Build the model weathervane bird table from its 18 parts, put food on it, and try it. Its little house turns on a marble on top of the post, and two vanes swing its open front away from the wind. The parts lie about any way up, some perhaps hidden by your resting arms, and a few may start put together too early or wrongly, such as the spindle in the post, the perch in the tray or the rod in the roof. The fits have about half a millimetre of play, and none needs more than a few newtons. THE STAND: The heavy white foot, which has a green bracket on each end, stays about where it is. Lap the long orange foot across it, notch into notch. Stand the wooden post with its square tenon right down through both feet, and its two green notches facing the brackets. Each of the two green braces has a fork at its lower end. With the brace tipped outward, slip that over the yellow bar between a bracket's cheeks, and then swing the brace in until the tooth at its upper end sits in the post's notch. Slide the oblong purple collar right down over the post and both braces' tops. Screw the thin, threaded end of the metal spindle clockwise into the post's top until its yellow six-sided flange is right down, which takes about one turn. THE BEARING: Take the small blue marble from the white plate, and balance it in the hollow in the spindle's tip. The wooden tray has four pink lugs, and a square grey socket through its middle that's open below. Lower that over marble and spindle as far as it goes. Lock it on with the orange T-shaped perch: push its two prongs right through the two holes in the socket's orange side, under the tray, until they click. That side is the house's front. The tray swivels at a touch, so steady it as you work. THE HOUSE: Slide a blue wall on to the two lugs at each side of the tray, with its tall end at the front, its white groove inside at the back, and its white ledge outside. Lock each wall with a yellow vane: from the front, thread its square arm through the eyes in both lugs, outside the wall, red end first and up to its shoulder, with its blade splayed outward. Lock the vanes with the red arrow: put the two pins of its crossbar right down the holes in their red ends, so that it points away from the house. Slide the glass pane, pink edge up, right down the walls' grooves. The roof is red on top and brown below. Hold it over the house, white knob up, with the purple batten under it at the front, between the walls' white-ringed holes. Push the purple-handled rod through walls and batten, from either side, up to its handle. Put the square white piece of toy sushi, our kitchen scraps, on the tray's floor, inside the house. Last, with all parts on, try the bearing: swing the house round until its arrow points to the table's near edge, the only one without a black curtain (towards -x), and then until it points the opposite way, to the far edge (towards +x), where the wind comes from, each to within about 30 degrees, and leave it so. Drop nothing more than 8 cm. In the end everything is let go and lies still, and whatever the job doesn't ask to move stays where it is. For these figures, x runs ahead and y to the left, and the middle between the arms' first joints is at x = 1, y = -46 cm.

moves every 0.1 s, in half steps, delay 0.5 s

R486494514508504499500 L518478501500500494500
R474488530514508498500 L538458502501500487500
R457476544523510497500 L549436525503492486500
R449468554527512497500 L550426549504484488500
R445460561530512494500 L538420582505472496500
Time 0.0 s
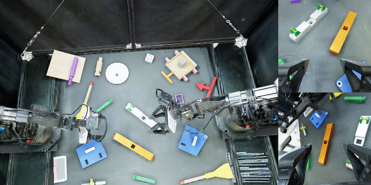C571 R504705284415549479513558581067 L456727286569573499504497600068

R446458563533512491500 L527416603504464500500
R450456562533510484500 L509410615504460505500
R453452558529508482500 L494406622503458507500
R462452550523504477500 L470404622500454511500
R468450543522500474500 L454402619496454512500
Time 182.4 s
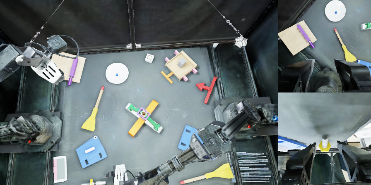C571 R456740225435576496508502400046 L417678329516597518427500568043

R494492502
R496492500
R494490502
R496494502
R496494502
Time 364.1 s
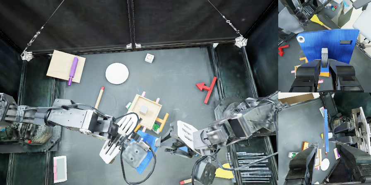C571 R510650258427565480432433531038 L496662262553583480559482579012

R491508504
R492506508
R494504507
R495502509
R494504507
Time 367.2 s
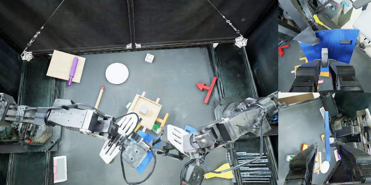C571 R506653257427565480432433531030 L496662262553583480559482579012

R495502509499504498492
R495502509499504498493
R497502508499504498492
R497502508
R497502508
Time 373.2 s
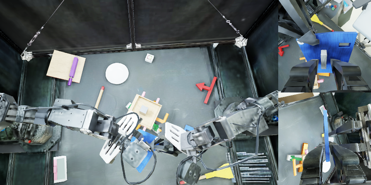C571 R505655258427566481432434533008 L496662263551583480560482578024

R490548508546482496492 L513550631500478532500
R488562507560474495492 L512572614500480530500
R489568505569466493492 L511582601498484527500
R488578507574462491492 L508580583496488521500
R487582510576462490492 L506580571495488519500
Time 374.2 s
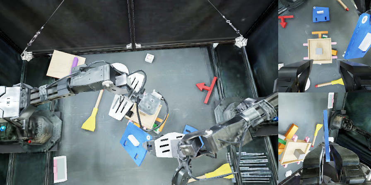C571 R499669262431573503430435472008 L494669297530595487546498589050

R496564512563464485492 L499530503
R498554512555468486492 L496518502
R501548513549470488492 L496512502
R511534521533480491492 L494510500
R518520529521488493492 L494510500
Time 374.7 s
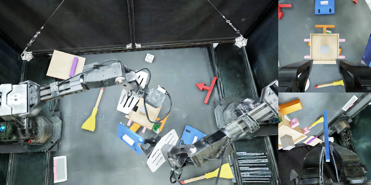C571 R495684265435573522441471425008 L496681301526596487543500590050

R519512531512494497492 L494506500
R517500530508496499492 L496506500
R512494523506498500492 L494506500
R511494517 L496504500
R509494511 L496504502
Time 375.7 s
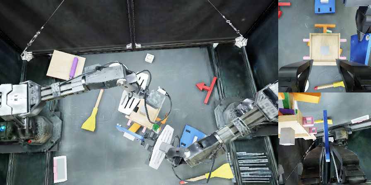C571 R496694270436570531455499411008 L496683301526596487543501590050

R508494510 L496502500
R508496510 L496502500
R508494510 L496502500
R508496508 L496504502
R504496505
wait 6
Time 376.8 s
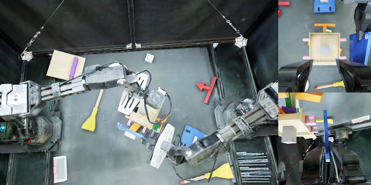C571 R497693271436570532456501410008 L496683301525596487544501590050

L506514500
L509532496
L516552496501498502500
L517566495
L518564492
L515560489
L513548490
L510538494
L508526492
L506520493
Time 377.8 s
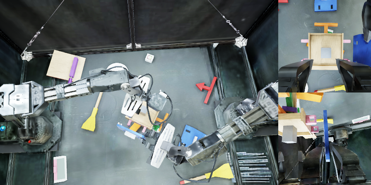C571 R497693271436570532456501410008 L499693301525596487543501590050

L504512494
L502508495
L500508496
L500506496
L501504497
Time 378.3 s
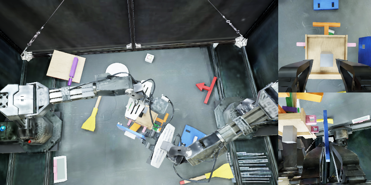C571 R497693271436569532456501410008 L500700300525596488543501590050

L502506495
L501504497
L501506497
L501504497
L501504497
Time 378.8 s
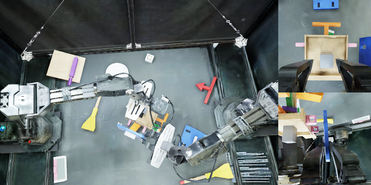C571 R497693271436569532456501410008 L500700300525596487543501590050

L501504497
L501504497
L501502497
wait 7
L500500500502500499460
L502500499502500499460
L501500497500500500465
L500500500500500500473
L499500498500500500473
L498500501500500500473
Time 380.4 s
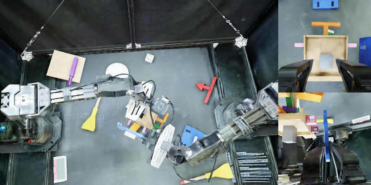C571 R497693271436569532456501410008 L501701300524596488543501590036

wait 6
R503502501
R508506503499500503492
R509506507
R509506507497500503492
R509506505
R506506504
R502504506
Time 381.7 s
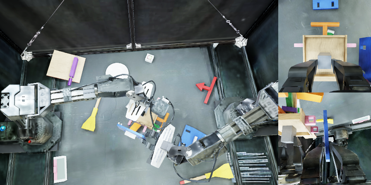C571 R497693272436569532456502410008 L501701300525596488544500590028

R502502504
hold
hold
hold
hold
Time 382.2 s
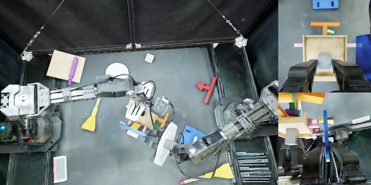C571 R499694272435569531457500410008 L501701300525596488544500590028

hold
hold
hold
hold
hold
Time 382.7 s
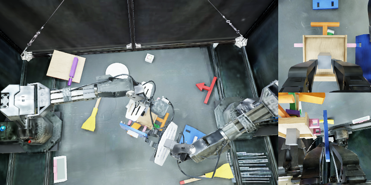C571 R499694273434569531457500410008 L501701300525596488544500590028

hold
R501502502
R501504502500502500492
R499500503
R500500504
hold
R500500504
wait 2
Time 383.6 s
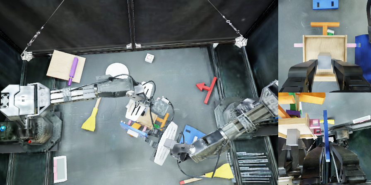C571 R499695273434569531456499410008 L501701300525596488544500590028

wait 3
R501500502
R502500504
R502500506
R502498506
R502498506
R502498506
R505498511
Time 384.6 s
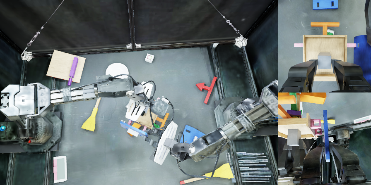C571 R499695274435569532456500410008 L501701300525596488544500590028

R505498513
R505498511
R505500513
R506500515
R505502513
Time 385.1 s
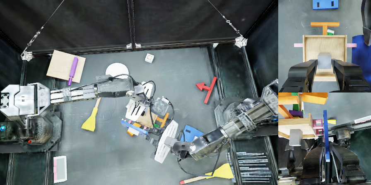C571 R500695275435569532455499411008 L501701300525596488544500590028

R506504519
R507504523
R500500500500500500492
R500500500
hold
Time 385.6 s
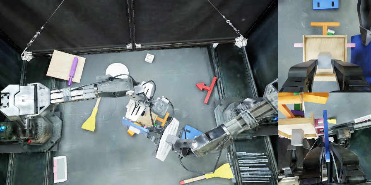C571 R501695276434568530456498410008 L501701300525596488544500590028

hold
R502502504
R502500506
R504500509
R504500509
R505500513
R503500514
R508500518
R510502524
R510502524
R500500500500500500492
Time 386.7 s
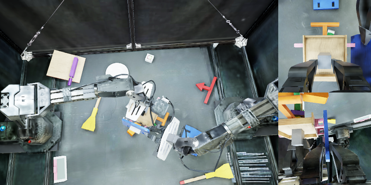C571 R501695277433568529457497410008 L501701300525596488543500590028

R500500500
hold
hold
R499500503
R498500501
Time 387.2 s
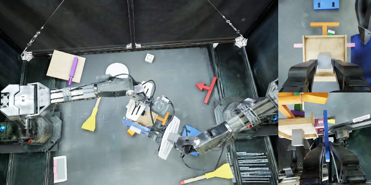C571 R502694277432568528458496409008 L501701300525596488543500590028

R496500500504502498492
R493500499
R493500499506502498492
R491500499507502497492
R490502497506500498492
R493500499
R493502499
R493500499
R493500499
R493500499
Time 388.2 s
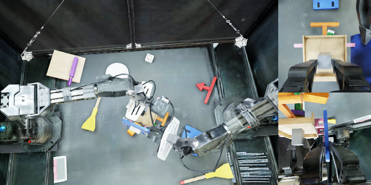C571 R501694277434568530457498410008 L501701300525596488544500590028

R493500499
R493498499
R494500500
R496500500
R500500500
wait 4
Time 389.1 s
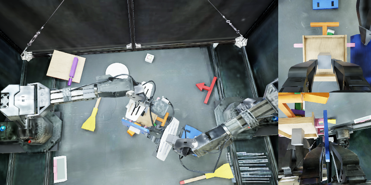C571 R501695276434568531458499409008 L501701300525596488544500590028

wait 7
R500502500500502500492
R500504500
R500504500500504500492
R500506500
R502506504
R502506506
R504506509
R505506511
R506504515
R509504518
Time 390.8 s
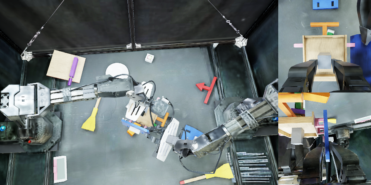C571 R501695276433567532457501409008 L501701300525596488544500590028

R512504523
R511504528499506498492
R500500500500500500492
R500500500
hold
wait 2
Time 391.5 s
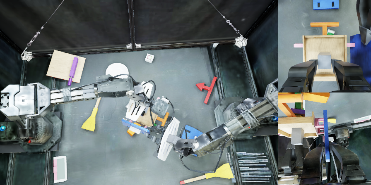C571 R501694277433567531459500409008 L501701300525596488543500590028

R498500501497504497492
R496502502498504494492
R496500502496506495492
R495502498495504498492
R495502498495504498492
R495502498
R497502497
hold
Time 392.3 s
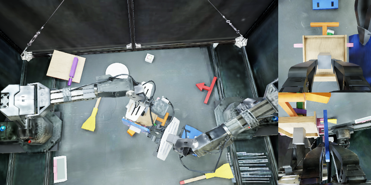C571 R501694277434568532457501410008 L501701300525596488544500590028

R498502501
hold
hold
hold
hold
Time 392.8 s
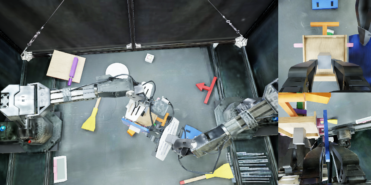C571 R501694277435569532456501410008 L501701300524596488544500590028

hold
R498500501
R500500500
R500500500
hold
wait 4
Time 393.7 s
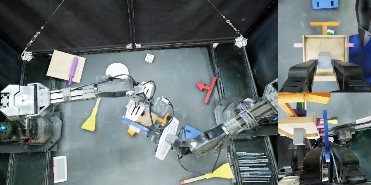C571 R501694277436570532455500411008 L500701300524596488544500590028

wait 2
R503498501501502502492
R503500503
R508500503503500501492
R508500508
R510498513
R511498515
R511498515
R511500515
R511500515
R510498513
R509498511
R509498511
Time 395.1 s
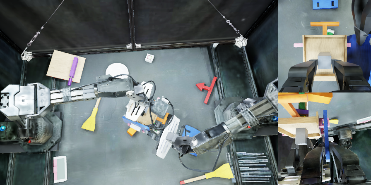C571 R502694279436569532455500411008 L500701300524596488544500590028

R509498511
R507498512
R500500500500500500492
hold
hold
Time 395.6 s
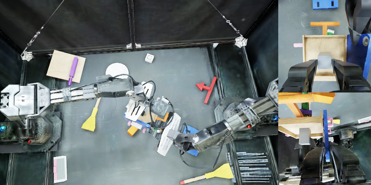C571 R503694281435569532455499411008 L501701300524596488544500590028

hold
R501500502
R502500504504502498492
R502500504
R502502506
R503500507
R504500509
R506500508
R506500508
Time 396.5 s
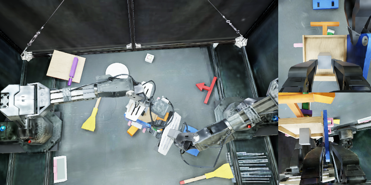C571 R503694281435569532456500410008 L501701300525596488544500590028

R506500508
R506500510
R505500511
R505500511
R504500509
R504500509
R504500509
R504500509
R502500506
R502500504
hold
R502500504
R502500504502500499531
R501502502502500499531
R500500500500500500523
R500500494501498502505
R501500491
R501502491
R501502491
R503502492
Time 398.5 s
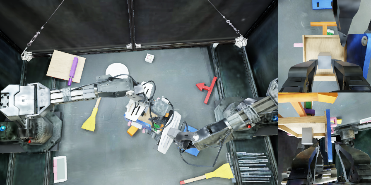C571 R503695283436569533454501411037 L500701300524596488544500590028

R503502492
R502502488
R501502491
R503504490
R502500488
R503504490
R503504490
R501502491
R503502490
R503502490
R503500490
R501502491
R503502490
R501502491
R500502489
R501502491
R503500490
R503502490
R501502491
R501502491
R502502488
R503500490
R503502490
R501502491
R513492484
R522480480
R542460472
R555446460
R569470448477508507512
R578498442457524516512
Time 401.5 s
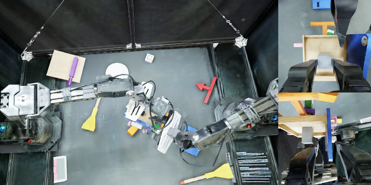C571 R503694283436569534454501411037 L501701300524596488544500590028

R580528441445534518507
R579542444444536517500
R577546446444536517500
R576546447446536516500
R576548447447534513500
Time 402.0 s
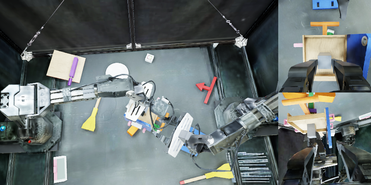C571 R515687278435570532446487417048 L501701300524596488544500590028

R573548451446534511500
R573546451446534511500
R571544451447534509500
R573546452449532508500
R572546455449532508500
